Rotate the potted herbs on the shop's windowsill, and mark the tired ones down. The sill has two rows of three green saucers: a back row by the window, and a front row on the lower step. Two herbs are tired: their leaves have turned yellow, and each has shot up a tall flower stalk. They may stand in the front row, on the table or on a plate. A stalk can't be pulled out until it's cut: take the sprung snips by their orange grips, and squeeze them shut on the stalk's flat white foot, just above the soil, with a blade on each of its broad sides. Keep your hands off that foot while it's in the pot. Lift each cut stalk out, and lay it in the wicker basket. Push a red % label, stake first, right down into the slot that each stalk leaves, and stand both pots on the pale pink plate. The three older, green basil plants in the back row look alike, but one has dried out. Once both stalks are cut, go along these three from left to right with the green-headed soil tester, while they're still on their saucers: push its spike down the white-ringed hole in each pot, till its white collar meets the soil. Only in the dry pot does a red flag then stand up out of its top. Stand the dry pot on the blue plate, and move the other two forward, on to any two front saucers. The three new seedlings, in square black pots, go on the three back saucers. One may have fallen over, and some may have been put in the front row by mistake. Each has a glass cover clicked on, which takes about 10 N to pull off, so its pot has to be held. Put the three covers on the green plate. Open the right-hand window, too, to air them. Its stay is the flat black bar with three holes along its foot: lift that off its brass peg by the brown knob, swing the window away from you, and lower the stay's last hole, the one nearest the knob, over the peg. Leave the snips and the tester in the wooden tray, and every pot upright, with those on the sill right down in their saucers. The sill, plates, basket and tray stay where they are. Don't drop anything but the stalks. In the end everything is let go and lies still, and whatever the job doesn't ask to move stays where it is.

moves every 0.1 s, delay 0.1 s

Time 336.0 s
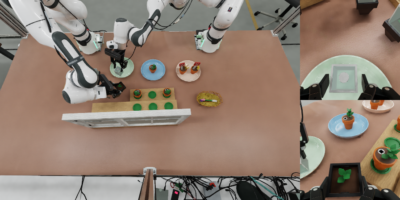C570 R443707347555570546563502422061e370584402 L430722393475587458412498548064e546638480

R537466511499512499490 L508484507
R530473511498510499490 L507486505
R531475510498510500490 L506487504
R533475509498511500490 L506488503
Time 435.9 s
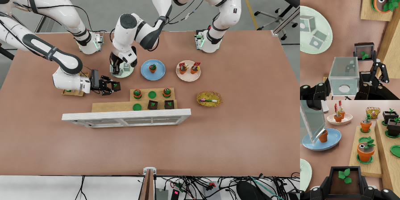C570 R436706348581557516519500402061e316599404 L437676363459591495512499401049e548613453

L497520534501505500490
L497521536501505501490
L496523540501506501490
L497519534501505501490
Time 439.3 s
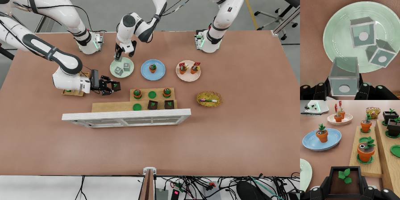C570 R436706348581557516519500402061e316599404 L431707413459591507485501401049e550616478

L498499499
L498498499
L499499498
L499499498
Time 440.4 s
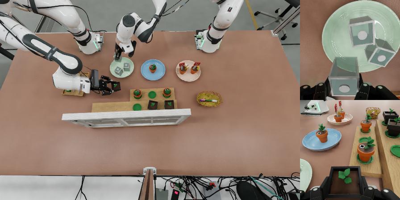C570 R436706348581557516519500402061e316599404 L430707413459591507485500401049e550617477

L500503501
L500506501
L500507501
L500509501
L500510501
L500509501
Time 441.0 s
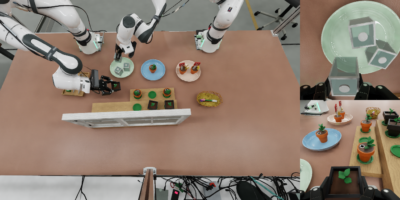C570 R436706348581557516519500402061e316599404 L430709413459591506485500401049e550618478

L499510501
L499510501
L499510501
L499510501
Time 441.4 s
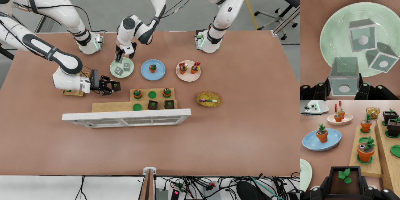C570 R436706348581557516519500402061e316599404 L431711413459591506485500401049e549619478

L498510501
L498509502
L498510502
L498510502
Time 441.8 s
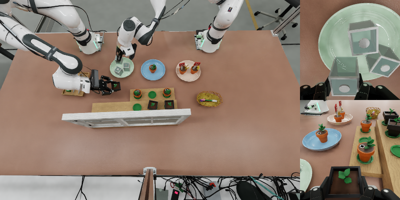C570 R436706348581557516519500402061e316599404 L431714413460591506486501401049e549621478

L498509502
L499509501
L499510501
L499509501
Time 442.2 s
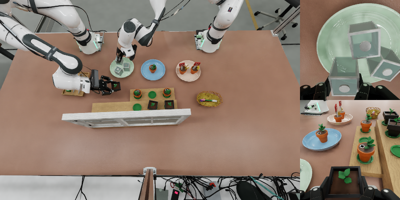C570 R436706348581557516519500402061e316599404 L431717413460591506486501401049e548622477

L498510502
L498510502
L498509502
L498509502
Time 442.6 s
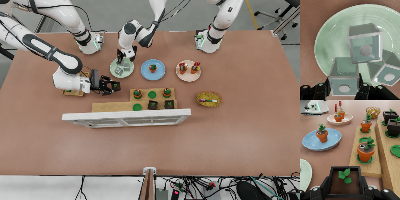C570 R436706348581557516519500402061e316599404 L431720413460591506486501401049e548623477

L498509502
L498507502
L498507502
L498507502
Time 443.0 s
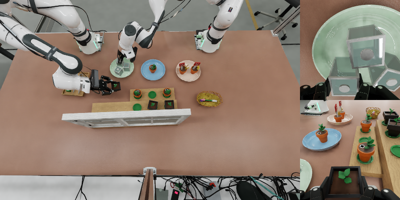C570 R436706348581557516519500402061e316599404 L431722413460591506486501401049e547625477

L498506502
L498505502
L498503502
L498502503
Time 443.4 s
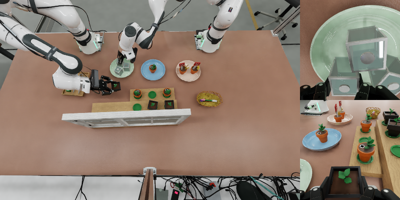C570 R436706348581557516519500402061e316599404 L431724413460591506486501401049e547626477

L498501503
L498501503
L498501503
L499501502
L499501503
L500500503
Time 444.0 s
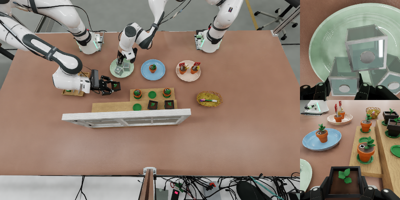C570 R436706348581557516519500402061e316599404 L430724413459591506485500401049e547626477

L500500500500500500490
hold
hold
hold
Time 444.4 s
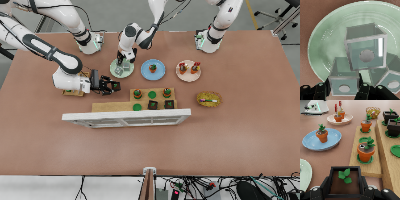C570 R436706348581557516519500402061e316599404 L430724412459591505485499401049e547626476

hold
R509491491500503500490 L501500500500500500514
R518483482500506500490 L501500500500500500511
R526476473499508500490 L502500501500500499511
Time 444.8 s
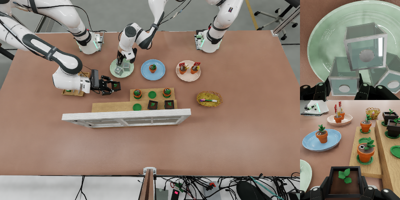C570 R437705347581556516519500402061e316599404 L430724412458591505485499401052e547626476

R523481475500508501490 L502499501500500499506
R527485473501508502490 L501497500
R530489469502509503490 L501496499
R534489464502511503490 L501496499
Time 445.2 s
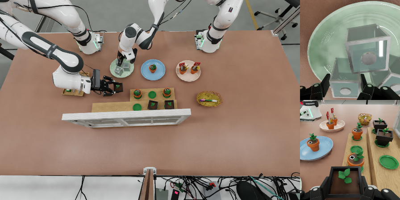C570 R443698341583555510513499401061e319598402 L430725413459591506485500401060e547626476

R529492470501509502490 L501496499
R530495468501509502490 L501497499
R530499466501510502490 L501498499
R533501461502511502490
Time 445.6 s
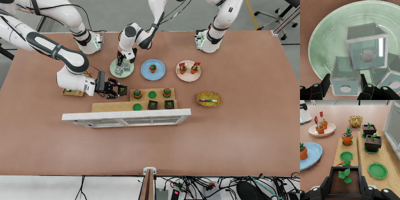C570 R452694333583556504505499400061e325599398 L430724413459591506485499401060e547626476

R529503467502509501490
R531506466502509501490
R532509464501510501490
R535511460501511501490
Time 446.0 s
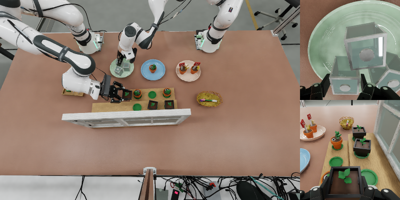C570 R460694325583556498498499400061e332601392 L430724412459591506485499401060e547625476

R530510466501509501490
R530512467501509501490
R529515466501509501490
R522519471501508501490 L501494500
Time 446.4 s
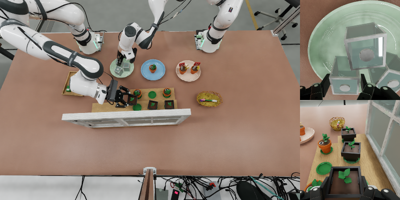C570 R469697317582556492491500400061e339605387 L430724412459591506485499401060e547625476

R517523477501507501490 L501487500
R511518484501505500490 L501479501
R506512488501504500490 L501474504
R504505490500503500490 L502470506
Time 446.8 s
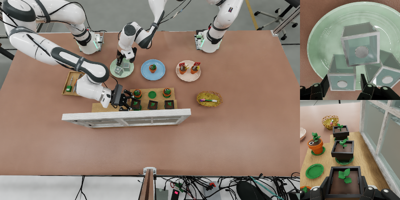C570 R473702313582556489487501401061e344610383 L430721411459591504486498401060e547624476

R503502491 L503470506
R503501492498502502490 L512466505502501500509
R503501493498502502490 L520463503502501500509
R503501495 L525461503502501500518
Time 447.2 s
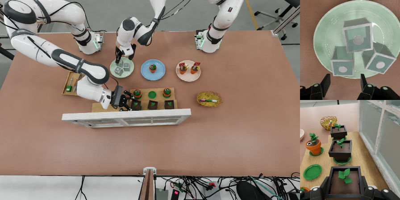C570 R473703312582556488485501401061e344611382 L430712410459591504486498401064e549620477

R503501497 L526463504502501500510
R501502499 L523470506502501501509
L520476507502502501510
L518481506501503501508
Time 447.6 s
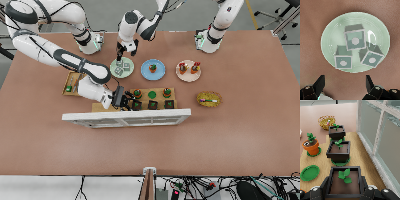C570 R474703311582556487484500401061e346612382 L436701409459591504488498401078e553612480

R498500500 L515485506501503500508
L512486505501503500500
L510488505501504500500
L508489505501504501500
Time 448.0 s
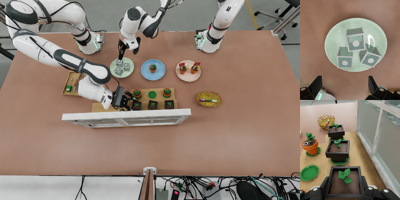C570 R474704310581557487483500401061e346612382 L439697409459591504488499401087e555608481

L507490505500504501500
L507490506500504501500
L507490506500503501500
L506492507501503501500
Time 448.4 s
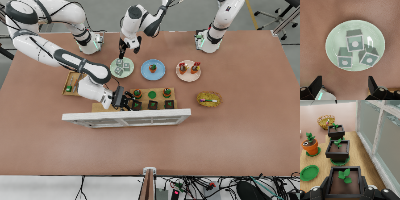C570 R474703310581557487484500401061e346612382 L441694409459591504488499401087e556606481

L504494506501504501500
L503496506501504501500
L502496506500504501500
L502497506500504501500
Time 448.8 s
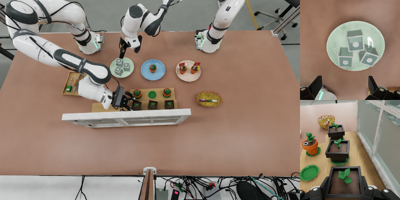C570 R474703310581557487484500401061e346612382 L442693409459591504488499401087e557605482

L501497506500504501500
L501497505
L501497504
L501498502
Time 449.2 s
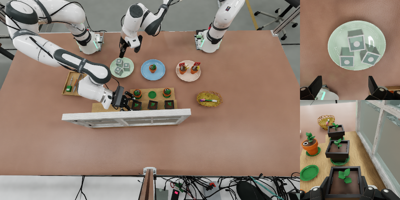C570 R474703310581557487484500401061e346612382 L442693410459591505485499401087e557605482

hold
hold
hold
R499500502
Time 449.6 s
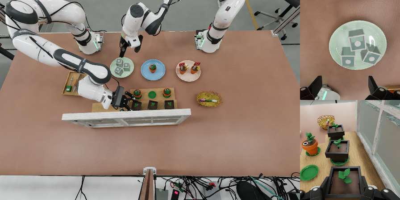C570 R474703310581557487484500401061e346611382 L443692410459591506485499401087e558604482

R499500502
R499500502
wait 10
R501502500
R501504500
R501507500
R501509499
R501509499
R502508498
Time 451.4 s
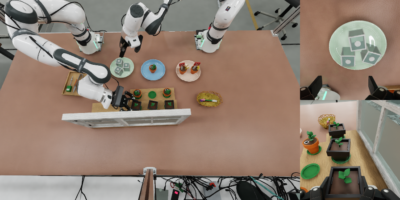C570 R473704311581557487484500401061e346611382 L443692410459591506485499401087e558604482

R503506498
R503506498
R503506498
R503506498
R503506498500500499525
R503506498500500499525
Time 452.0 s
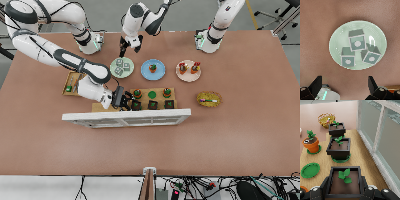C570 R473705311581558487484500401061e346611382 L443692410459591506485499401087e558604482

R503506498500500499525
R503504497500500499515
R503501496
R503498495
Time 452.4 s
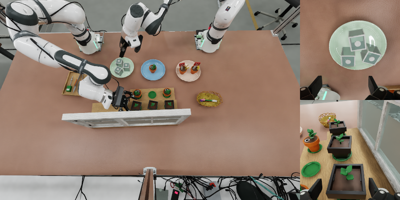C570 R473707312581557488484502401086e345613381 L443692410459591506485499401087e558604482

R502497495
R502497496
R501498498
hold
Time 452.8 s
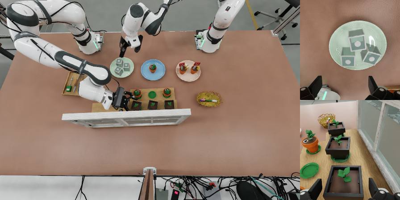C570 R474706311581557488484501401086e346613381 L443692410459591506485499401087e558604482

hold
hold
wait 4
R499501501500500500460
R499500501500500500460
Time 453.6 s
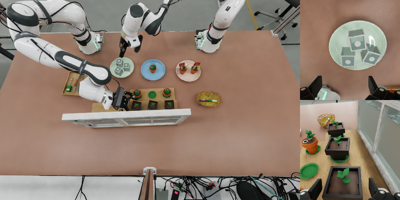C570 R474706310581557487484500401085e346613381 L442692410459591506485499401087e558604482

R499500501500500500461
R500500501500500500479
R500500501500500500485
R500500501500500500485
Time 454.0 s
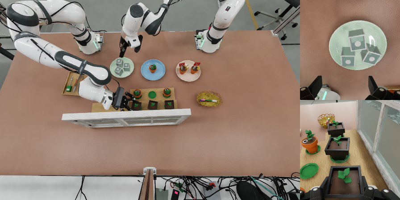C570 R474706310581557487484500401061e346613381 L442692410459591506485499401087e558604482

R500500501500500500485
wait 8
R500498501500500498490
R500495502501500495490
R500494502501500495490
R500493502501500494490
R499493501501500495490
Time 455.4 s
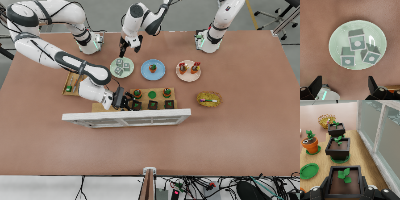C570 R474706311582556487485500401061e345614381 L442692410458591506485499401087e558604482

R499493501501500496490
R500493501500500496490
R500493501
R500493501
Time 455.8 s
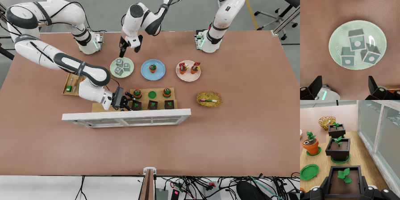C570 R474706311583554487485501401061e343616380 L442692410458591506485499401087e558604482

R499494501
R498498500
R499502500
R500505501
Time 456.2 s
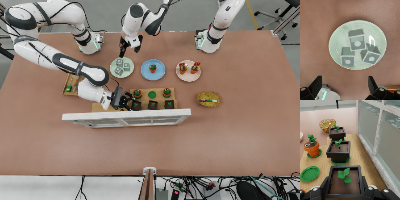C570 R474705311585552487484501401061e341617380 L442692410459591506485499401087e558604482

R501507501
R502506501
R501505500
R501504500
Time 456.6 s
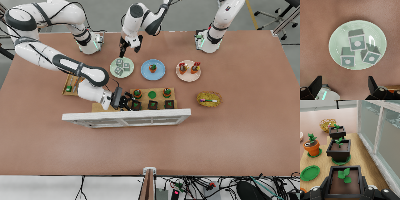C570 R474706311585551487485501401061e341619380 L442692410459591506485499401087e558604482

R501503499
R501503499
R501503499
R501503499500500501523
R501503499500500501523
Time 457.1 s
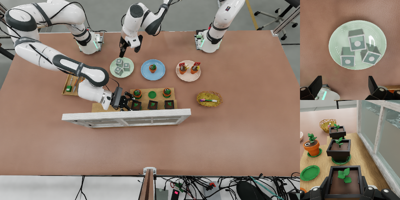C570 R474706311585551487484501401061e341619380 L442692410459591506485499401087e558604482

R501503499500500501523
R501503499500500501513
R501503499
R501503499
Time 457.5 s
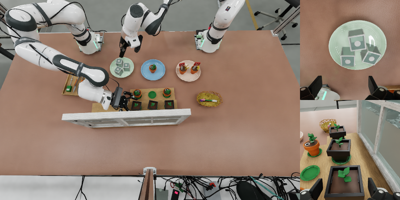C570 R474706311585551487485501401084e341619380 L442692410458591506485499401087e558604482

R501502499
hold
R500499498
R500499497
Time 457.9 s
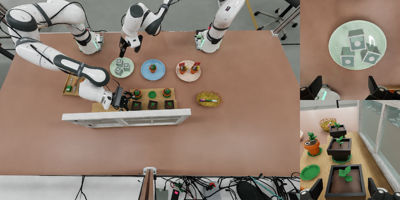C570 R474707312585552487485501401084e341619380 L442692410458591506485499401087e558604482

R499499497
hold
hold
hold
hold
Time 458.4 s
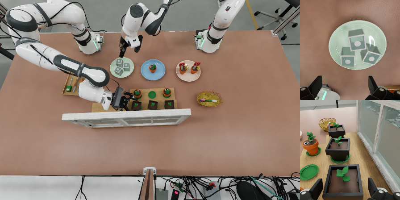C570 R474707311584552487484501401084e341619380 L442692410458591506485499401087e558604482

hold
hold
hold
R494496502
R487492503
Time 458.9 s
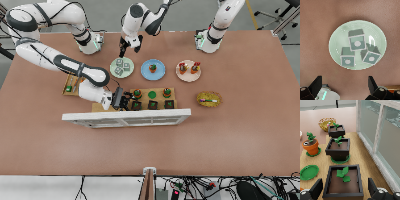C570 R474707311584552487484501401084e341619380 L442692410458591506485499401087e558604482

R480487504
R472483506
R463477510
R457474515501500501500
R450478514502506504492
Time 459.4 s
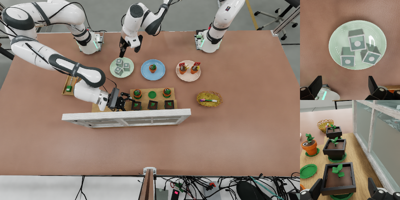C570 R468703308585551486483501401084e337617382 L442692410458591506485499401087e558604482

R446484513504512506492
R454491513504512506492
R454495511505515507492
R452497508506518508492
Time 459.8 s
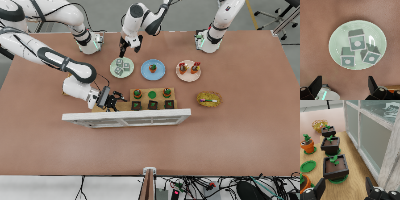C570 R455699307582554479473503404076e330611387 L442692410458591506485499401087e558604482

R458497507505517507492
R454496507506518508492
R450496507506519508492
R455497507505517508493
